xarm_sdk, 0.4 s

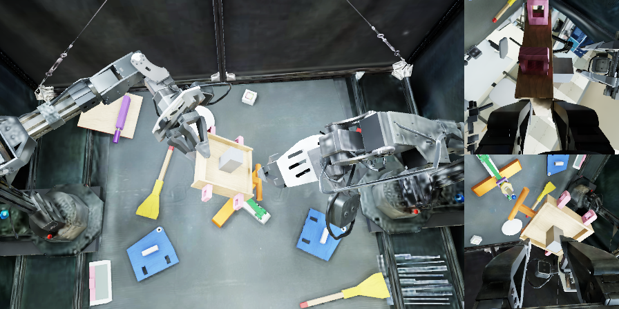R 2 -79 405, 3 53 -85, -40 78 48, 38. L 44 48 377, -82 -54 -20, 17 -56 81, 19. Camera -160 -4 981, 32 -1 -95, -7 -100 -1
right.set_servo_cartesian([1.8, -78.7, 404.8, 150.7, 13.9, -160.4])
right.set_gripper_position(478)
left.set_servo_cartesian([44.4, 47.7, 377.0, 104.1, 33.2, -48.9])
left.set_gripper_position(241)

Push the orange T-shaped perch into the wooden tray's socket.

right.set_servo_cartesian([-6.3, -89.3, 381.0, 164.6, 26.7, -134.3])
right.set_gripper_position(480)
left.set_servo_cartesian([53.4, 73.2, 371.1, 97.4, 21.7, -66.7])
left.set_gripper_position(0)
